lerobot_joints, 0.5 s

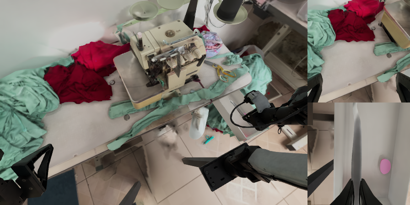R joints -69 83 33 -35 -16 -71, 118 -408 3, 28 3 -96, 6 -100 -2, 11. L joints 22 54 63 -57 30 29, 257 241 271, 71 -26 -65, -33 -94 1, 98. Camera 141 6 548, 34 -15 -93, -42 -91 -1
{"right_j1.pos": -69.0, "right_j2.pos": 83.0, "right_j3.pos": 32.8, "right_j4.pos": -35.4, "right_j5.pos": -15.8, "right_j6.pos": -71.5, "right_grip.pos": 11, "left_j1.pos": 21.6, "left_j2.pos": 54.5, "left_j3.pos": 62.7, "left_j4.pos": -57.4, "left_j5.pos": 30.0, "left_j6.pos": 29.4, "left_grip.pos": 100}

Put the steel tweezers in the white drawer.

{"right_j1.pos": -63.1, "right_j2.pos": 97.9, "right_j3.pos": 27.3, "right_j4.pos": -12.2, "right_j5.pos": -14.1, "right_j6.pos": -63.7, "right_grip.pos": 0, "left_j1.pos": 21.6, "left_j2.pos": 54.5, "left_j3.pos": 62.7, "left_j4.pos": -57.4, "left_j5.pos": 30.0, "left_j6.pos": 29.4, "left_grip.pos": 100}
